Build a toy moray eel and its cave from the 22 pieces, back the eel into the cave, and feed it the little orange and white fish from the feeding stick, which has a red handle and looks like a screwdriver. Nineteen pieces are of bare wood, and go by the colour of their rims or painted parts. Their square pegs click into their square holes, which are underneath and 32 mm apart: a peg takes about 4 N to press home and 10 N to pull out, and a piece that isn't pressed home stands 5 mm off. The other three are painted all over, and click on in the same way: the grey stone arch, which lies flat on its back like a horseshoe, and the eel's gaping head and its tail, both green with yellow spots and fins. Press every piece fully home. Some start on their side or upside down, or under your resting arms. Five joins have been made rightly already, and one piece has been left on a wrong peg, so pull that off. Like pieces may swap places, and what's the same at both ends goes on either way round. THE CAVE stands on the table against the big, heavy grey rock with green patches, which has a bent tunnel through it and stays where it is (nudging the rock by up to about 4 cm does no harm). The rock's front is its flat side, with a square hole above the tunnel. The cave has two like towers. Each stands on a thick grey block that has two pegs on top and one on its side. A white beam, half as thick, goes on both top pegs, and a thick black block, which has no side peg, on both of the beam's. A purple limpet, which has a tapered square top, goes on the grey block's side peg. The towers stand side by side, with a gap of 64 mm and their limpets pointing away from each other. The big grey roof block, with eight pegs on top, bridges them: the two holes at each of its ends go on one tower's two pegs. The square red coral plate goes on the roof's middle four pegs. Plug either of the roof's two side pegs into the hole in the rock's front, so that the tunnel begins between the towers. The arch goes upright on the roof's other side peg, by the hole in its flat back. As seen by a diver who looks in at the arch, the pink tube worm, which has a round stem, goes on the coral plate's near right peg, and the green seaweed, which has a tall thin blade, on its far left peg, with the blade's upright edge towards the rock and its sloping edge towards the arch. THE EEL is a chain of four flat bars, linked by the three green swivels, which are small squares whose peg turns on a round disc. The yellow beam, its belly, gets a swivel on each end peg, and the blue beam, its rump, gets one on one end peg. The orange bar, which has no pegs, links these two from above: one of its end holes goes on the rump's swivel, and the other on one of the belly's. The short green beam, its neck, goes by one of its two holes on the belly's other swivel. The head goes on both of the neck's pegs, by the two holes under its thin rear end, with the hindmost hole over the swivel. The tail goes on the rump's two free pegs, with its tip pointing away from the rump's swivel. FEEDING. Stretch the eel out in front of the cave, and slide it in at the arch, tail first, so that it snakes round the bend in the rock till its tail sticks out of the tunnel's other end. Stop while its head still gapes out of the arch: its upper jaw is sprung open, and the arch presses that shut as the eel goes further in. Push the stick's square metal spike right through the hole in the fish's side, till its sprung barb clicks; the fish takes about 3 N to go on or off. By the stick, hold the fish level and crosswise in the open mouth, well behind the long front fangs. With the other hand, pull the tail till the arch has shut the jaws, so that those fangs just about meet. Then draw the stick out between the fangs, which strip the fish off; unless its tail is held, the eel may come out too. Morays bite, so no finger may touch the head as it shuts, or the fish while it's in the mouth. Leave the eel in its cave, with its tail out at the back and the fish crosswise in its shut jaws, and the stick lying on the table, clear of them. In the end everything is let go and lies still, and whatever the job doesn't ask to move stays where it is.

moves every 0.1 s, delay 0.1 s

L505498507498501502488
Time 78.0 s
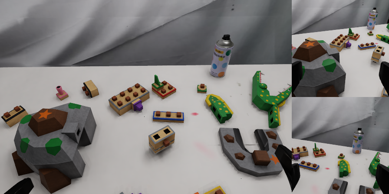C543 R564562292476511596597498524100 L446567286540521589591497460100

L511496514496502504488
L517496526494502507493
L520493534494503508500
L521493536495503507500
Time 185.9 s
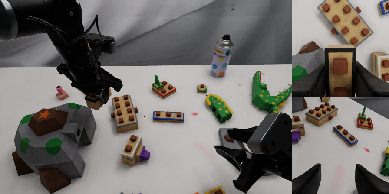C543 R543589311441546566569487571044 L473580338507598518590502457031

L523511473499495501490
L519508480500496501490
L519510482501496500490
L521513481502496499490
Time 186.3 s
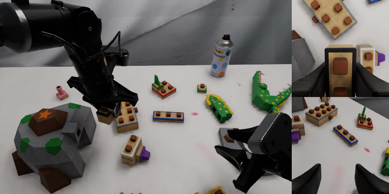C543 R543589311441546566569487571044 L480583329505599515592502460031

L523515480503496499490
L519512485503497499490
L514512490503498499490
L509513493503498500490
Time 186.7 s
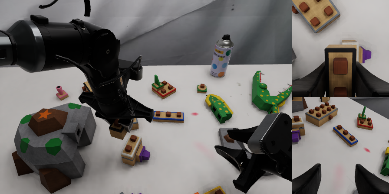C543 R543589311441546566569487571044 L488588322505599516593502463031

L507513495
L505512496
L504512497501499500490
L503511498
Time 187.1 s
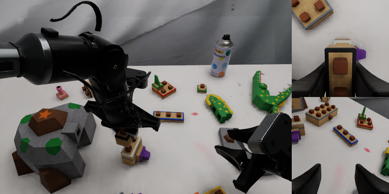C543 R543589311441546566569487571044 L490591319505598518594502465031

L501512500
L500512501
L499513502
L499513502
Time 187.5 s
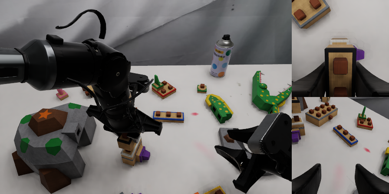C543 R543589311441546566569487571044 L491593319505598518594501466031

L499511502
L498508502
L498506502
L498505502
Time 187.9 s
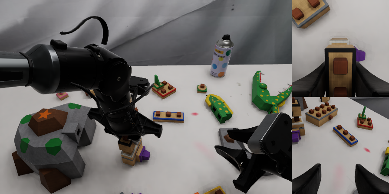C543 R543589311441546566569487571044 L491595319505598518594501466031

L498505502
L498505502
L498504502
L499502502
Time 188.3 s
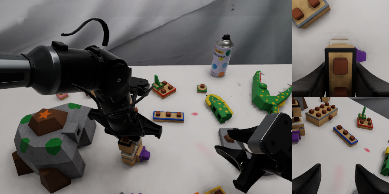C543 R543589311441546566569487571044 L491596319505598518594502466031

hold
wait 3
L500501501
L499503502
L499503502501500499490
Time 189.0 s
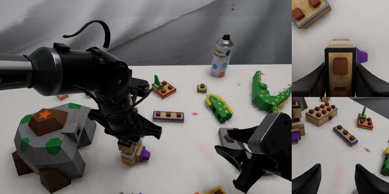C543 R543589311441546566569487571044 L491596319504598518594502466031

L499503501
L499502500
L499501500
L499501500
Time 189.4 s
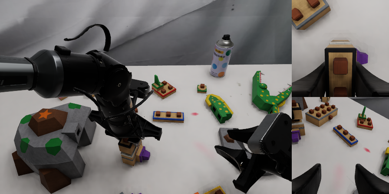C543 R543589311441546566569487571044 L491597319505598519594502466031

L499502500
L499502500
L499503500
L499504499
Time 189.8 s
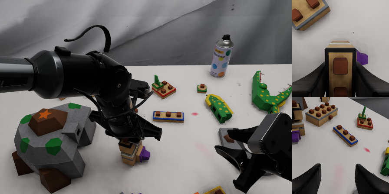C543 R543589311441546566569487571044 L491598319505598520594502465031

L499504499
L499505499
L499505499
L499504499
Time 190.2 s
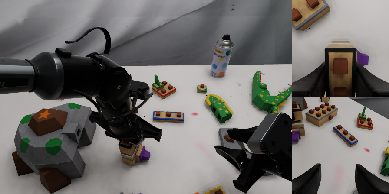C543 R543589311441546566569487571044 L491599319506598520594502465031

L499503499
L499502499
L499502499
L499502499
L499502499
L499502499
L499502499
L499502500
L499502500
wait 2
L497508497497500502490
L495515494495499504490
L491523490493499506490
L489530487491499507490
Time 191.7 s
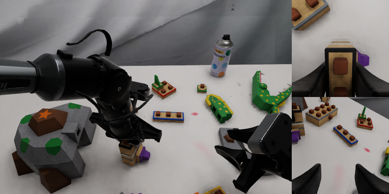C543 R543589311441546566569487571044 L491600319505598519594502465031

L489528487492499506490
L490524488493500506490
L490524488493500506490
L489525488493500506490
L489525488492500506490
L494514493496500504490
L498502498499500501490
L499500500500500500490
L500497501501500499490
L500498500
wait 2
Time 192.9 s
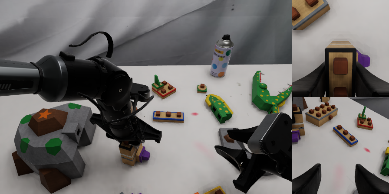C543 R543589311441546566569487571044 L491600319505598519594502465031

hold
hold
L500489500
L500480500500499500490
L500474498499492500490
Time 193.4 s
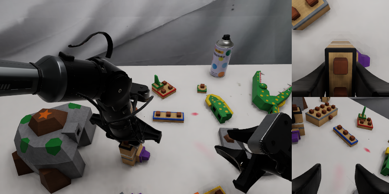C543 R543589311441546566569487571044 L491600319505598519594502465031

L502468498499485499490
L506472500499479497490
L507479500500476497490
L507485499500476497490
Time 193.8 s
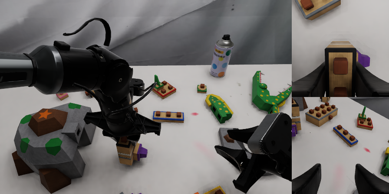C543 R543589311441546566569487571044 L490596318500599516598502482031

L507488498500476498490
L506489498500476498490
L506491498500476498490
L506491498500476498490
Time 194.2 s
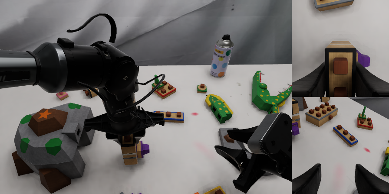C543 R543589311441546566569487571044 L490594317497599515599501510031

L506491499500476499490
L506491499501476499490
L506491499501476499490
L506491498502475499490
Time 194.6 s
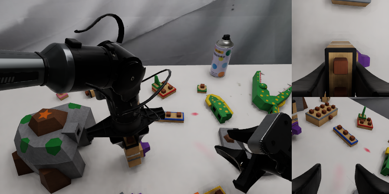C543 R543589311441546566569487571044 L491594316493599513593502537031

L506491498502475499490
L506491498502476499490
L506491498502476499490
L505491498502476499490
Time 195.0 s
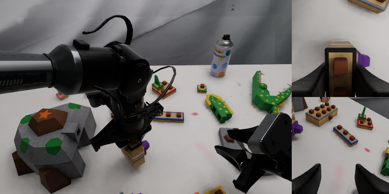C543 R543589311441546566569487571044 L491594315489599511579502561031

L505491498503476499490
L505494498503476500490
L505496498502476500490
L505498500502484500490
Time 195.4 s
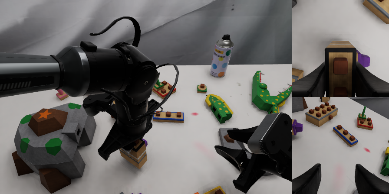C543 R543589311441546566569487571044 L492595314485598509556501583031

L505499501501492501490
L504500501
L504500501
L504497501
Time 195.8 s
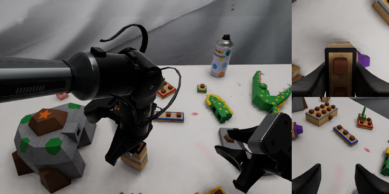C543 R543589311441546566569487571044 L492597314483598508550502587031

L504495502
L505494502
L505494502
L505494502
L505493502
L504494502
L503495501
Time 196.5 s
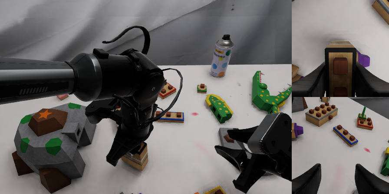C543 R543589311441546566569487571044 L492597314483598508550502586031

L501497500
L500497500
L499498500
hold
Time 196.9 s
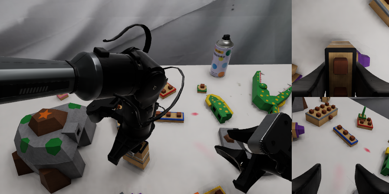C543 R543589311441546566569487571044 L493596314483598509550501586031

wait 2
L500502500
L500506500
L499508500
L499508500
L499510499
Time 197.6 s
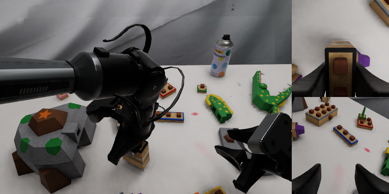C543 R543589311441546566569487571044 L493597315483598509550501586031

L499511499
L499511500
L499511499
L499510499
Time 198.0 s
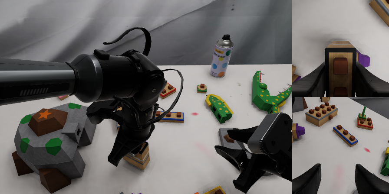C543 R543589311441546566569487571044 L493598315484598510550500586031

L499510499
L499509499
L499508499
L499508499
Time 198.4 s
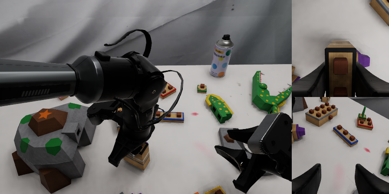C543 R543589311441546566569487571044 L493598315484598509550500586031

L499508499
L499506499
L499504499
hold
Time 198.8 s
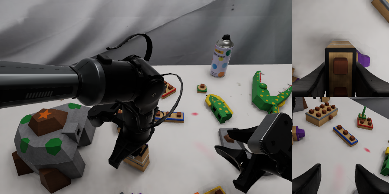C543 R543589311441546566569487571044 L493600314483598509550501586031

hold
hold
hold
L500500500500499501514
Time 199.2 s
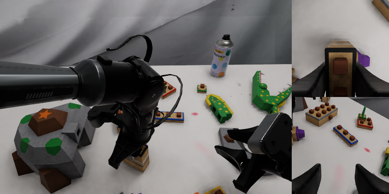C543 R543589311441546566569487571044 L493600314483598509550501586031

L500500500500499501513
L500500500500500500509
hold
hold
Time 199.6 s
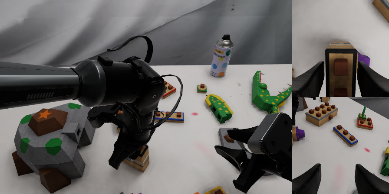C543 R543589311441546566569487571044 L493600314483598509550501587043

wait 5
L501490499501500499500
L503481498502500497500
L504467499503499495500
L506457501504498493500
L503462515502493490500
L500470527499487487500
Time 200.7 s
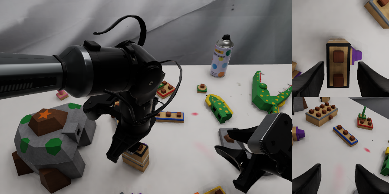C543 R543589311441546566569487571044 L494591315487598513549495587043

L493483536497483487500
L488492541496482487500
L491499528496487492500
L489502528496488492540
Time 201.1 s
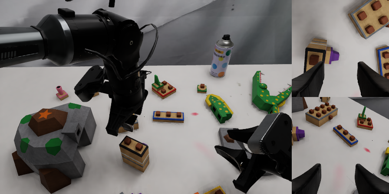C543 R543589311441546566569487571044 L491585328500600510530491595043

L487502531496486491540
L489501526496488492531
L485501529497487491512
L483502532497487490500
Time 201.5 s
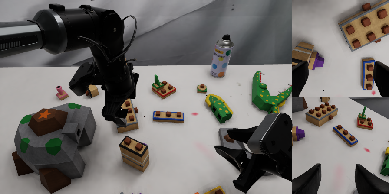C543 R543589311441546566569487571044 L488586336506600507518492598086

L485502528497488491500
L482502531497487491500
L480503532498487491500
L481502529498488491500
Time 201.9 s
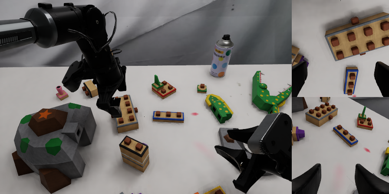C543 R543589311441546566569487571044 L482588345514599505503494600087

L478503530498487491500
L477503533499487490500
L478503532500487490500
L475503532501487491500
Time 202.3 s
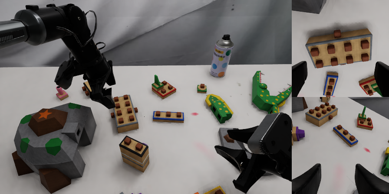C543 R543589311441546566569487571044 L474590355522597506488497599087

L474503533501487491500
L473503534502487490500
L471503535503487490500
L469504534503487490500
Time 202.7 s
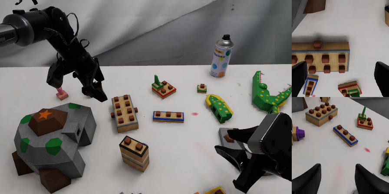C543 R543589311441546566569487571044 L464592365531595509472500596088

L468504534503486491500
L478502524503490493500
L477502523503490493500
L475502524503490493500
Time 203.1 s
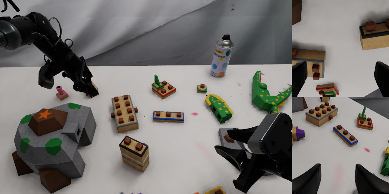C543 R543589311441546566569487571044 L455595373536592515461501592088

L474502525503490493500
L476502521503491495500
L480503518503493495500
L485504516503494496500
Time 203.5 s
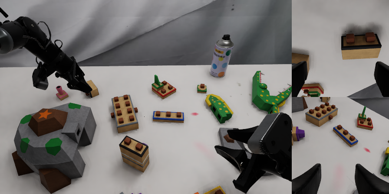C543 R543589311441546566569487571044 L447597378539590519453502588088

L488504515503494496500
L489503513503495497500
L490502512503495497500
L492500510503496498500
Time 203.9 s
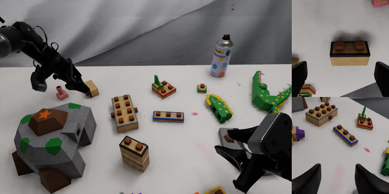C543 R543589311441546566569487571044 L445599381541589521449503586088

L496500509502497498500
L500501508502498498500
L502503508
L503503507
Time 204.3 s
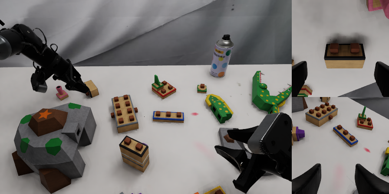C543 R543589311441546566569487571044 L444601382541588522448503585088

L502500506
L501498505
L500496505
L500496505
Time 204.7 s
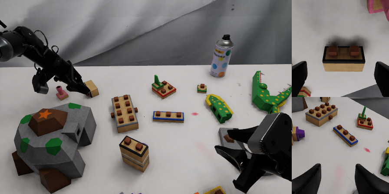C543 R543589311441546566569487571044 L444602383541588522447503585088

L500496504
L500496504
L501497504
L500498503
L500498502
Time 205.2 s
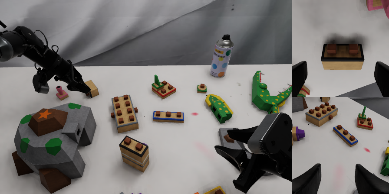C543 R543589311441546566569487571044 L444602383542588524447502585088

hold
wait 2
L502507503
L504512505
L504512504
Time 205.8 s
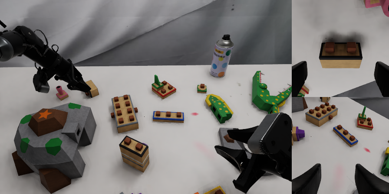C543 R543589311441546566569487571044 L444603385542587525447502584088

L505512503
L507511503
L507509503
L507509502
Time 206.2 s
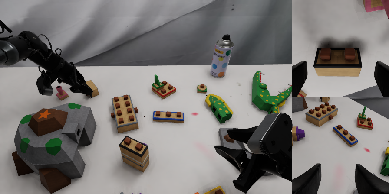C543 R543589311441546566569487571044 L445606385542588525446502584088

L506508502
L506508502
L506508502
L505506501500499500491
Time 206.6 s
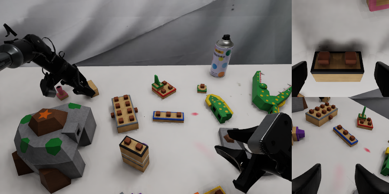C543 R543589311441546566569487571044 L446609386542588525447502585088

L504503500500499500491
L503501500500499500494
L503502498
L503502497
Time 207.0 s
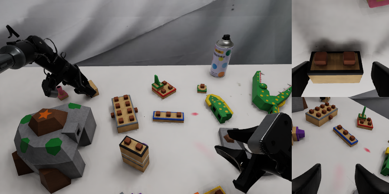C543 R543589311441546566569487571044 L447609387541587526446500584079

L503502496
L502502497499500500491
L501500499499500500491
L500498500500500500495
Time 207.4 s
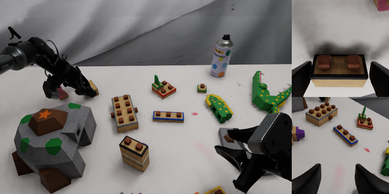C543 R543589311441546566569487571044 L447611386541588525446502584071

L500497500
L500497500
hold
L500499500500500500482
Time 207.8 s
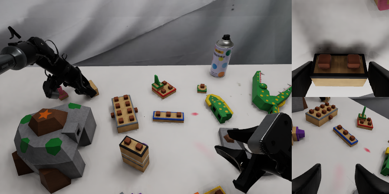C543 R543589311441546566569487571044 L447610386541588525446502584070

L500499500500500500482
L500500500500500500490
L500500500500500500490
L500500500500500500490
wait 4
L499490500
L499480500
L492465499504502502490
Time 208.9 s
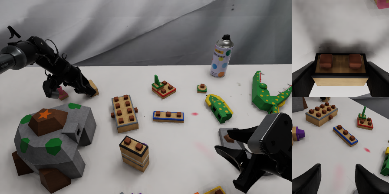C543 R543589311441546566569487571044 L447609387541587525445502584063

L484454496508503504490
L473459493514504508490
L464469490517505511490
L456480490518505514490
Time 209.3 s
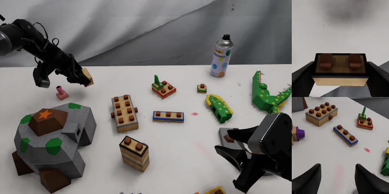C543 R543589311441546566569487571044 L445595384539587531449492586063

L454485491519505515490
L454487490518505517490
L455487489518505518490
L456489487517504519490
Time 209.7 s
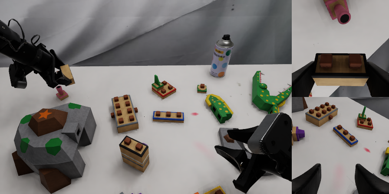C543 R543589311441546566569487571044 L432589380528585545459468585063

L455490486516504520490
L455492484514504521490
L454494483512503522490
L455496481511503523490
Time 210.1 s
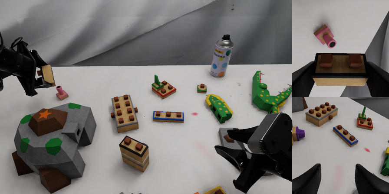C543 R543589311441546566569487571044 L418585373512580558475446580063

L455498479510502523490
L467499486507501517490
L467499485505501517490
L465500481505501519490
